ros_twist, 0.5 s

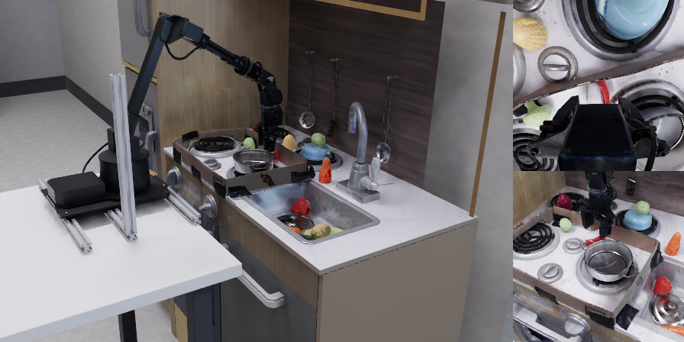R 369 33 49, 0 0 -100, -32 -95 0, 45. Camera -386 -1137 558, 49 78 -39, 85 -53 0

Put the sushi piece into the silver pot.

twist: {linear: {x: 0.002, y: -0.001, z: -0.001}, angular: {x: 0.00, y: 0.00, z: 0.00}}
gripper: {position: 0.046}
